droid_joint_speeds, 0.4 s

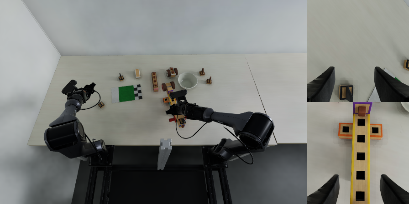R joints 53 83 -36 -41 27 68, 247 -109 111, 50 14 -85, 27 -96 1, 51. L joints 17 77 -36 5 14 -39, 314 410 146, 59 21 -77, 67 -66 33, 51. Camera -170 16 934, 48 1 -88, 2 -100 0

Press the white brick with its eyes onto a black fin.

[0.00, 0.00, 0.00, 0.00, 0.00, 0.00, 0.48, 0.43, 0.20, -0.02, -0.86, 0.59, -0.08, 0.50]
